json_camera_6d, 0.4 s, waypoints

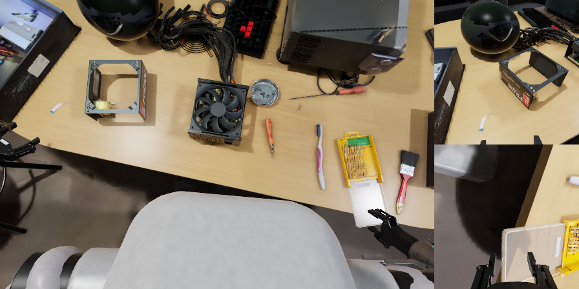R 442 217 795, -20 -24 95, -13 -95 -27, 46. L -491 -25 711, 44 -55 70, 84 53 -12, 70. Camera 834, 0 -19 -98
{"right": {"position": [0.442, 0.217, 0.795], "rotation": [-0.971, 0.175, -0.161, -0.127, -0.954, -0.272], "gripper": 0.046}, "left": {"position": [-0.491, -0.025, 0.711], "rotation": [0.305, -0.645, -0.701, 0.842, 0.526, -0.117], "gripper": 0.070}}

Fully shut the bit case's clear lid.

{"right": {"position": [0.443, 0.205, 0.793], "rotation": [-0.972, 0.179, -0.150, -0.104, -0.906, -0.410], "gripper": 0.052}, "left": {"position": [-0.491, -0.025, 0.711], "rotation": [0.305, -0.645, -0.701, 0.842, 0.526, -0.117], "gripper": 0.070}}
